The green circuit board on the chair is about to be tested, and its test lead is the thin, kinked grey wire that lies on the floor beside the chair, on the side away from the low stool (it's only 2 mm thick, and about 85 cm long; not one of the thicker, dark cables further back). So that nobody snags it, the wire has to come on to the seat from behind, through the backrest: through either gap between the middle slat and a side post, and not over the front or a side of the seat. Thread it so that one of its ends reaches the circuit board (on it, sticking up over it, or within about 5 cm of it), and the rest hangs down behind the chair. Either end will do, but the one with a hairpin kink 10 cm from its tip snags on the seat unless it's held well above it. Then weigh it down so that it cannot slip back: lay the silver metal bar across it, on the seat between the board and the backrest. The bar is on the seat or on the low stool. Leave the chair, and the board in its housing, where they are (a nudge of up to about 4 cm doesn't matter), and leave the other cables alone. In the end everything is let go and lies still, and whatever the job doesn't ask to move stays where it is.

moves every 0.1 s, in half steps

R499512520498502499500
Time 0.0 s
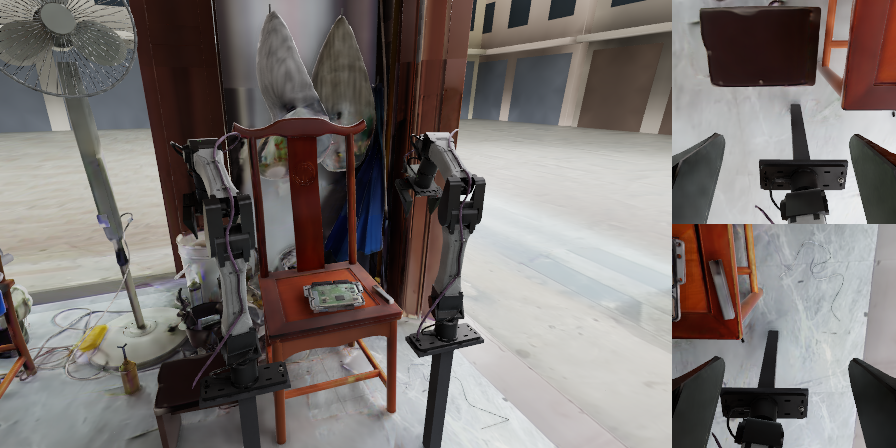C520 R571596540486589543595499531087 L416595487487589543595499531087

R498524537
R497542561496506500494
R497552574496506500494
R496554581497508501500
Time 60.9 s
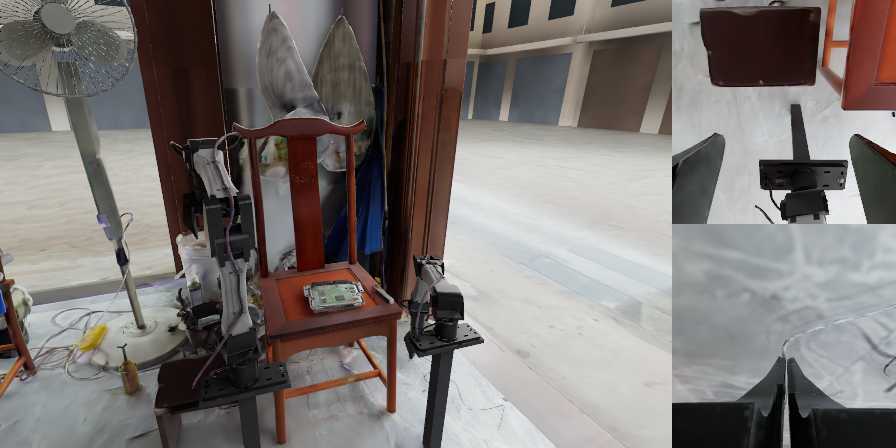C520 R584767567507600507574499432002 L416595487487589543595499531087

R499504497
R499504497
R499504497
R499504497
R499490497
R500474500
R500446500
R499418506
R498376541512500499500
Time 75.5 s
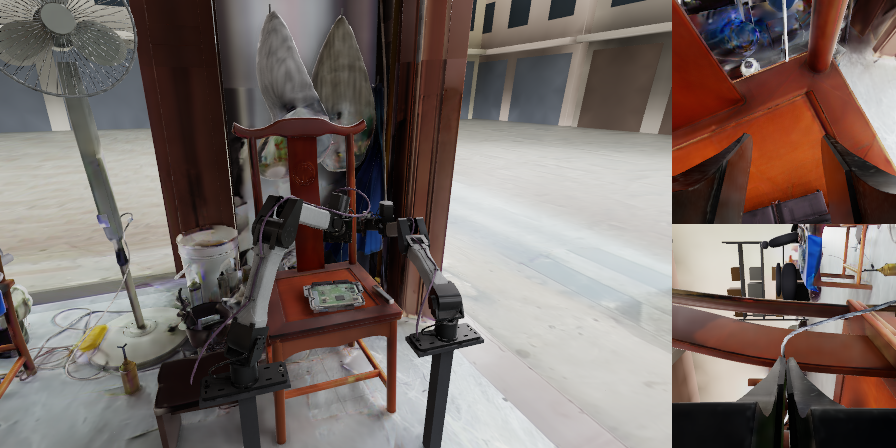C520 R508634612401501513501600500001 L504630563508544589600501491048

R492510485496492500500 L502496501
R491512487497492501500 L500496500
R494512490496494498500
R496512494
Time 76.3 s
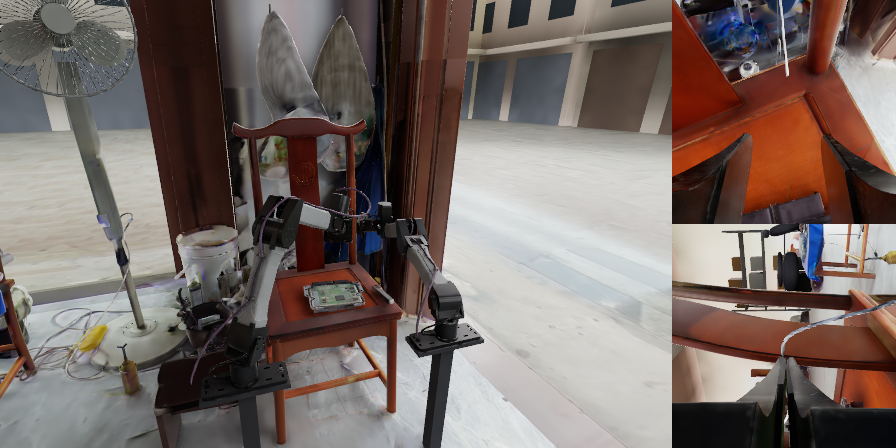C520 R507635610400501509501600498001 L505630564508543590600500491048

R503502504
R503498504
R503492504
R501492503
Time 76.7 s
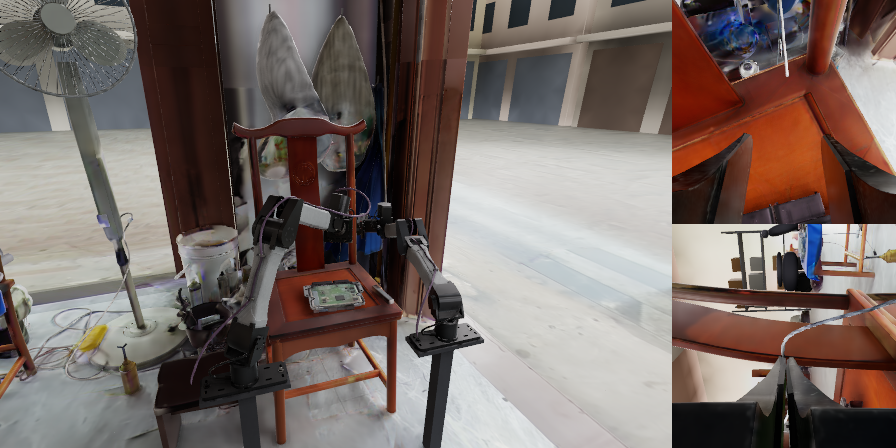C520 R507636610400502509502600498001 L505630564508543590600500491048

R502494501
hold
hold
hold
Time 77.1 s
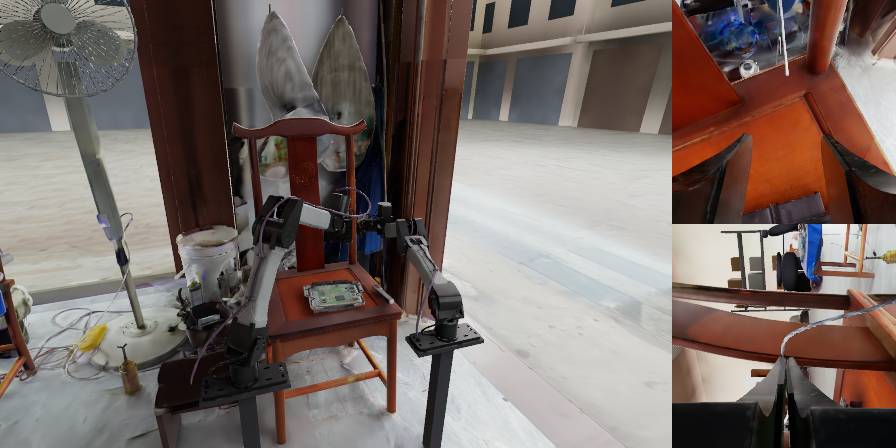C520 R507635610400502509502600498001 L505630563508543590600500491048

hold
hold
hold
hold
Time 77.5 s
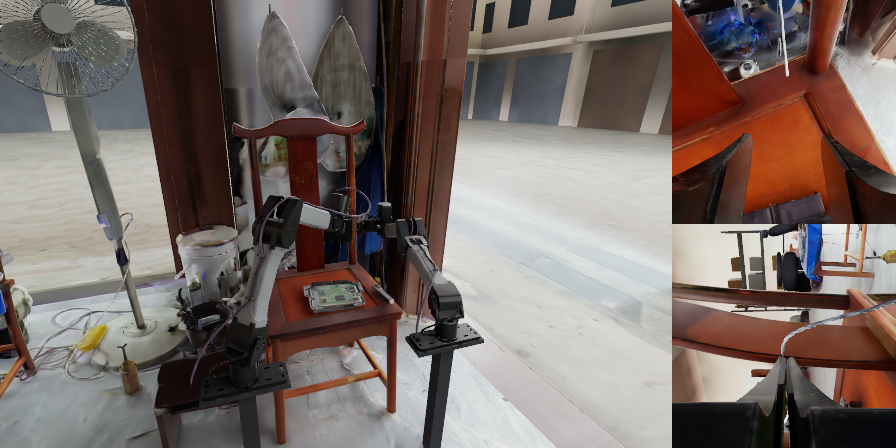C520 R507636610400502509502600497001 L505630563508543590600500491048

hold
R502494501
R501492503
R499490502
R499490502
R499492502 L503500521500492500500
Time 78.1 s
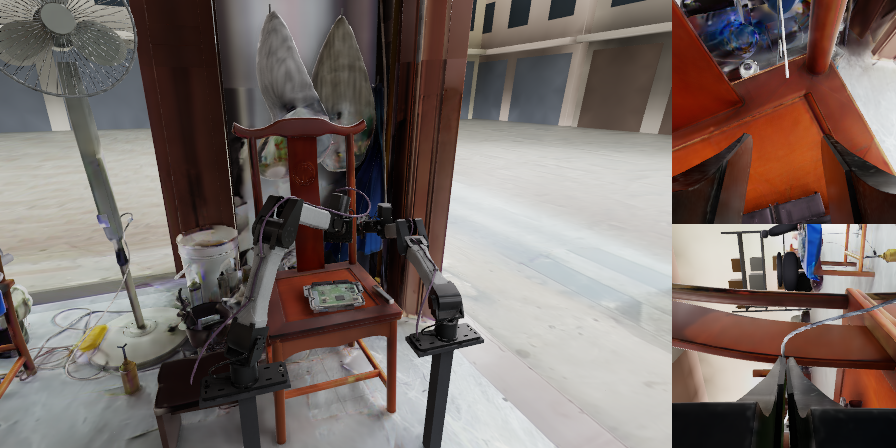C520 R507637610400502509502600497001 L505630563508544590600500491048

R499492502 L506502543500486500500
R499492502 L507506563500484500500
R499492502 L504516569499486502500
R501492503 L497526547496488503500
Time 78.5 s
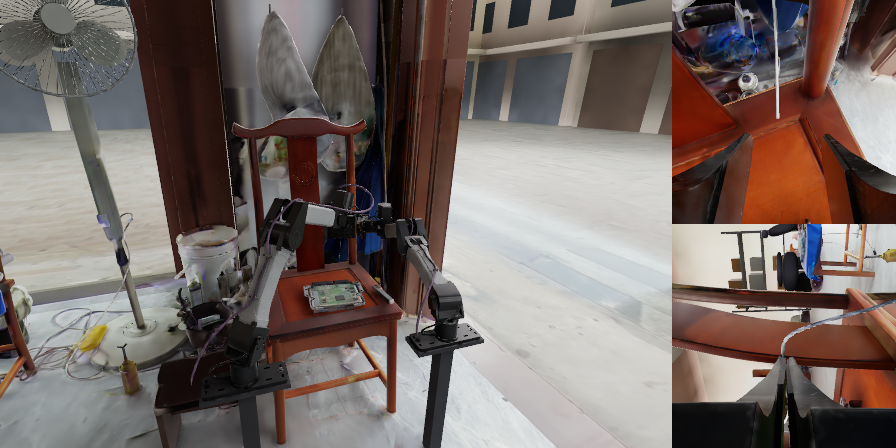C520 R507636610400502509502600497001 L508629572505542591600500495048

R502492501 L494524539496492503495
R500494500 L489518537496492503495
L489510541499492502500
L488512539499494502500
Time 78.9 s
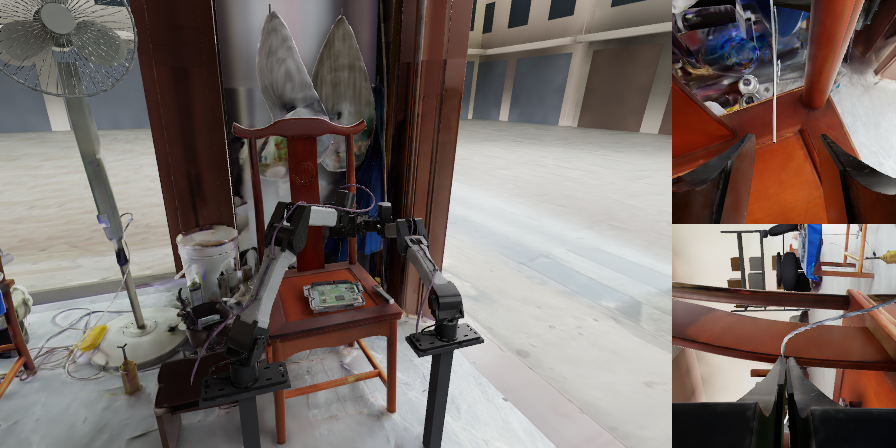C520 R507636610400502509502600498001 L508630576503542591600500496043

L489518532497494501500
L490520529
L491518527
L493518528
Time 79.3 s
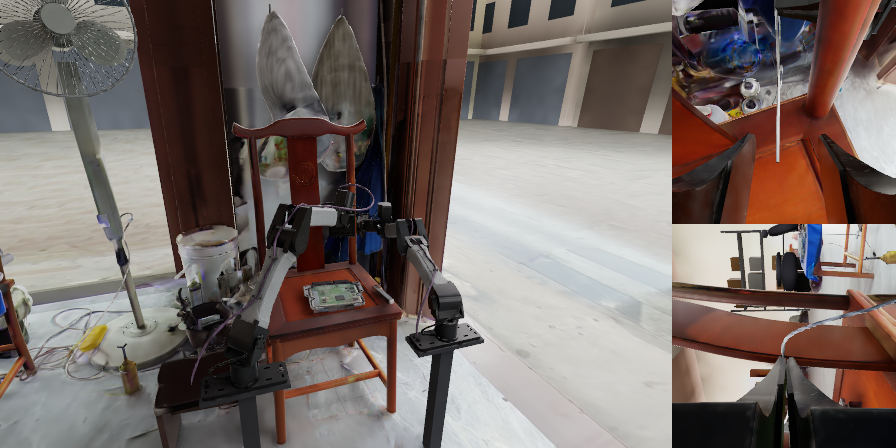C520 R507636610400502509502600498001 L507631579502542591600500498043

L494518526
L494518522497498501494
L493518514496498503494
L494518513496498503488
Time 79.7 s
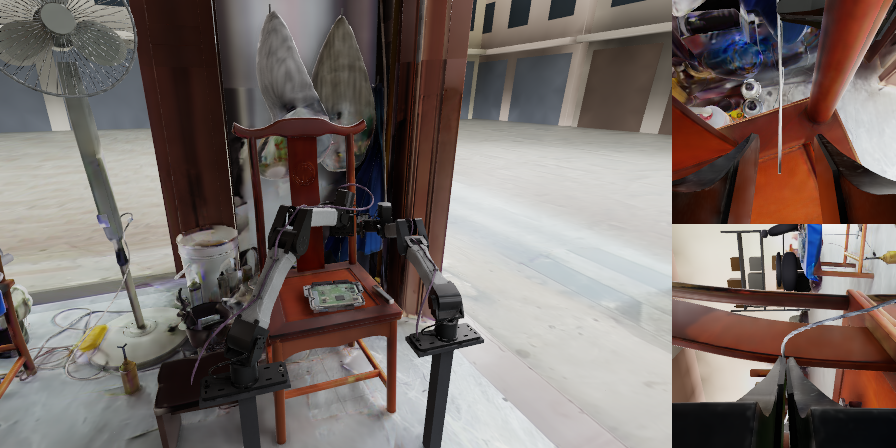C520 R507636610400502509502600498001 L507631581502543590600500498036

L497514512499498502488
L497514512499500502488
L495516511499498502488
R500496500 L495514511499498502488
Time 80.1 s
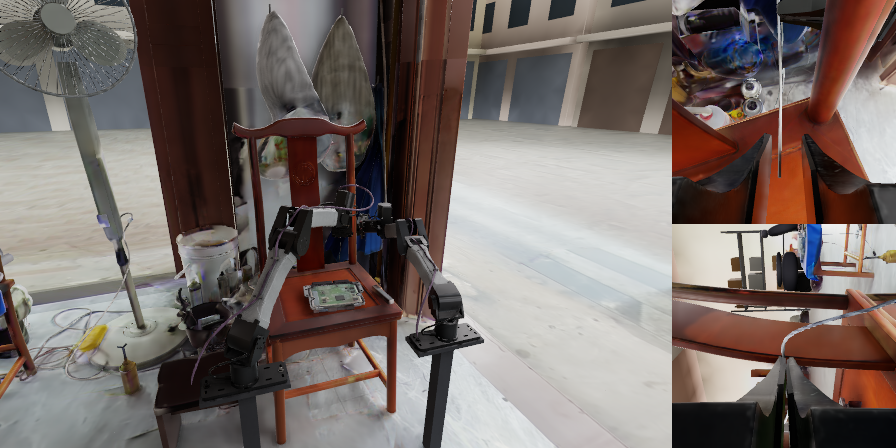C520 R507636610400502509502600498001 L507633581501543590600500498018

R500496500 L496508507500500500489
R500496500 L498500504500500500491
R500496500 L499494502500500500493
R500496500 L502494501500500500495
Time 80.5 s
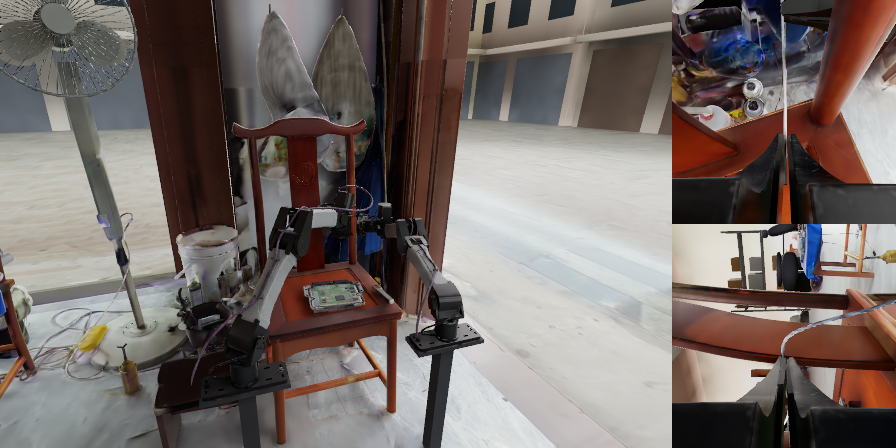C520 R507636610400502509502600498001 L506633582501543590600500499002

R500496500
R500496500 L501506498
R500496500 L499508497
R500496500 L501506498
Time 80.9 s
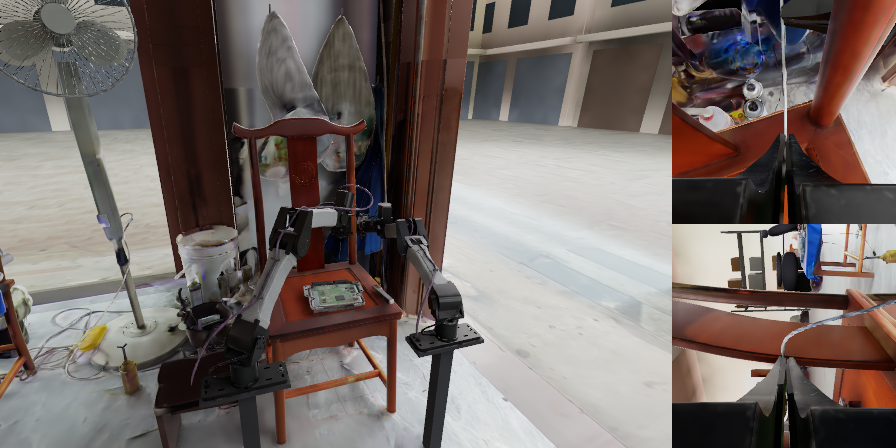C520 R507636610400502509502600498001 L506632582501543590600500499001

L501504498
hold
hold
R500496500
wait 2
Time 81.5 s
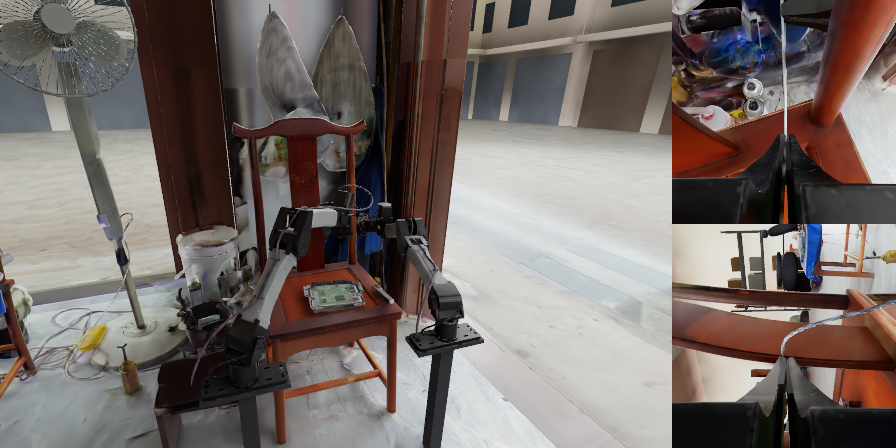C520 R507636610400502509502600498001 L506633582501543590600500499001

hold
hold
hold
hold
R500500500500500500534
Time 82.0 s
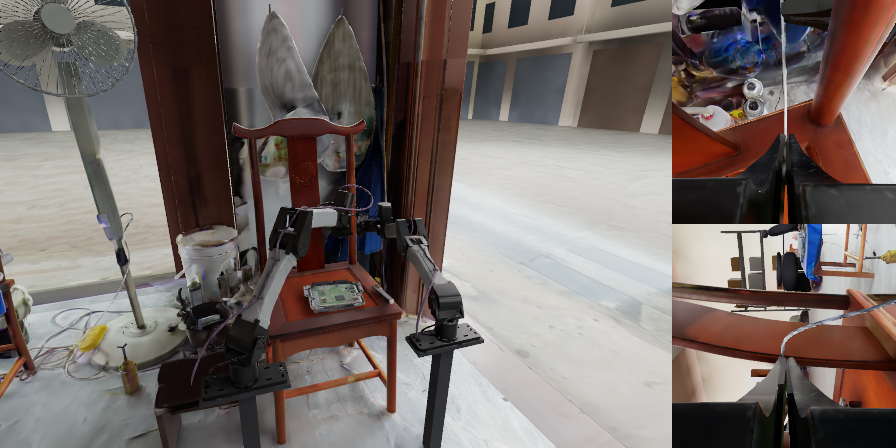C520 R507636610400502509502600498006 L506633582501543590600500499001

R500500500500500500534
R500500500500500500523
hold
hold
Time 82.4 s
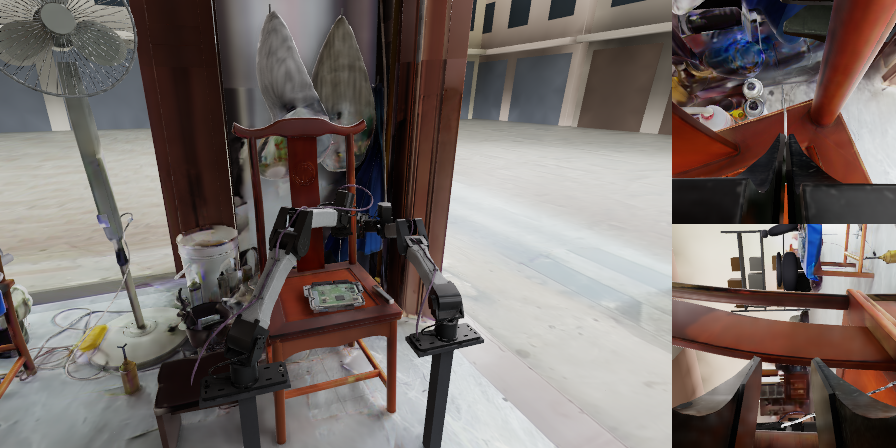C520 R507636610400502509502600498034 L506633582501543590600500499001

hold
hold
R523498502498508499500
R546496502497516496500
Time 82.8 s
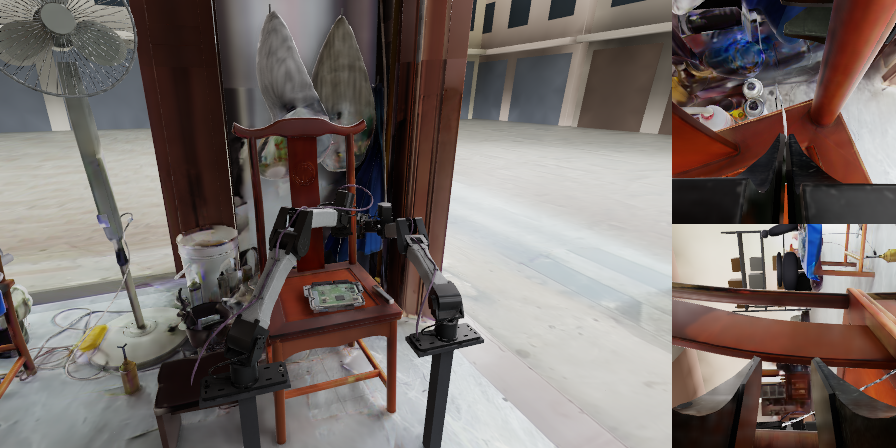C520 R507636609400503509502600495034 L506633582501543590600500499001

R568494502499524493500
R591488509504532491500
R595492515508532488500
R589500510509534482500
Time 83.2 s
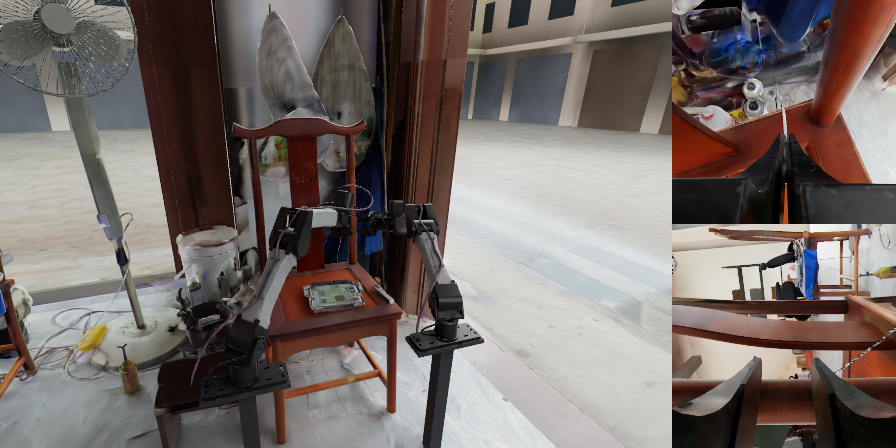C520 R520632610403507524505600494034 L506633582501543590600500499001

R579510503506536474500
R566520492499536466500 L498502486502500501500
R561520490499536462500 L498504472
R560526487498536459507 L497496447507500499500
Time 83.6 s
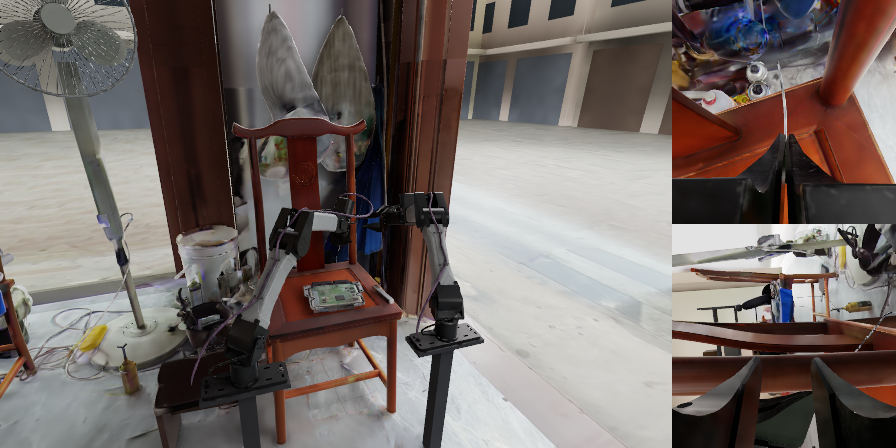C520 R531627608411518542518598497036 L504644578499551586600505499001

R562534483494536457507 L500448436521500493500
R563542475493532454507 L509396431537500489500
R548546483491522464500 L522356469544500484500
R532548489490512475500 L524354501543498481500
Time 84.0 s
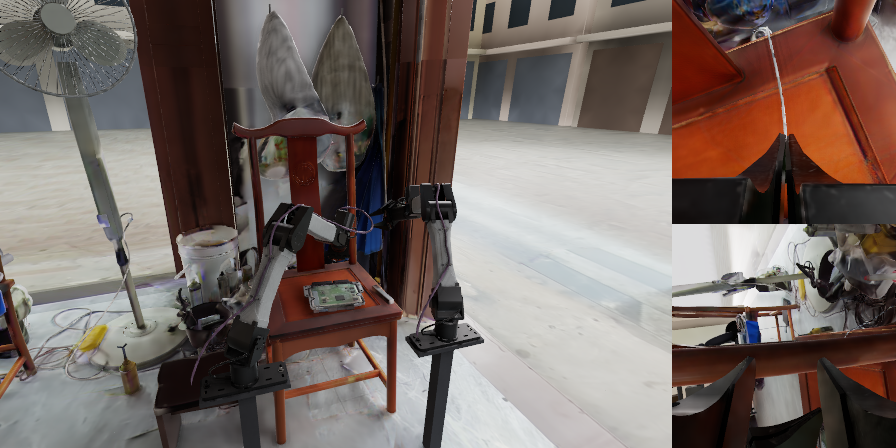C520 R537626606422531554534594496043 L503650566498553585600508497001

R534550481489512472500 L515378492539496484500
R538554459487510463500 L502416459532496489500
R544546437487506454500 L503432430529498490500
R538538423489496450500 L510432434530498488500
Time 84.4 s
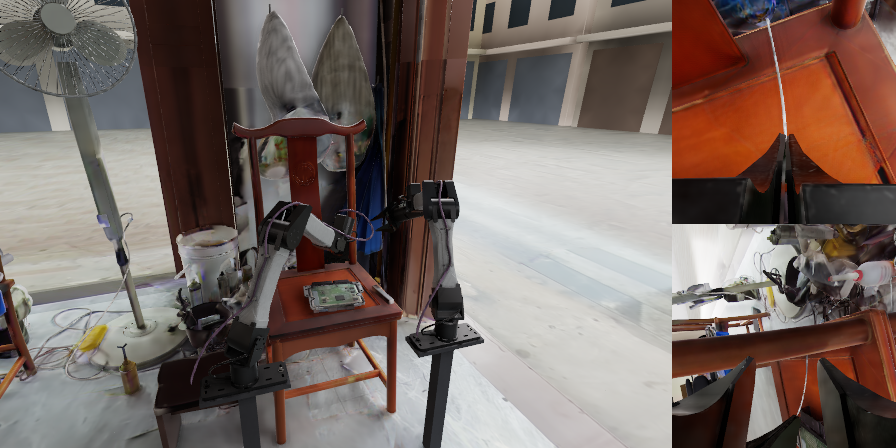C520 R542628601431544558550587492043 L503649557498547588600507498001

R531546413485486448500 L514432444534498485500
R521564403480478450500 L512448461533496483500
R513580397473472451500 L508468470530496484500
R504580391472468453500 L509474482528496485500
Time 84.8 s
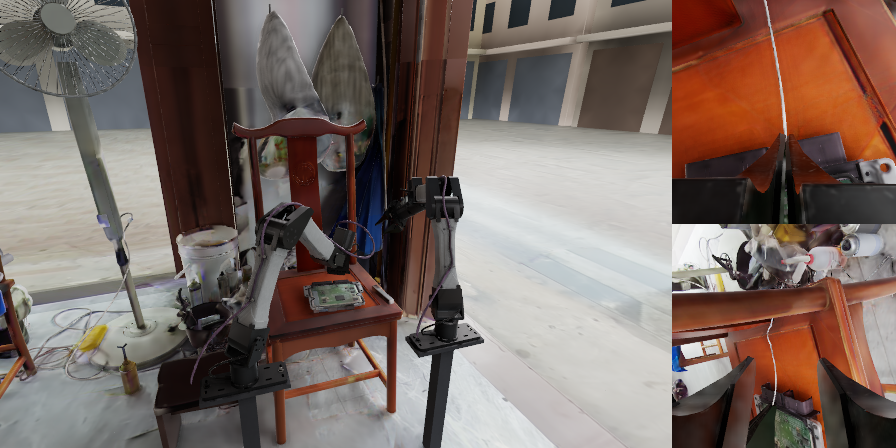C520 R547630590440560552568573495043 L503655547499544590600508497001

R496572385472464453500 L510470489526496484500
R495562384474462454500 L514462498526496484500
R499556384474462454500 L516464499523496485500
R503556384473462456500 L514472503519498485500
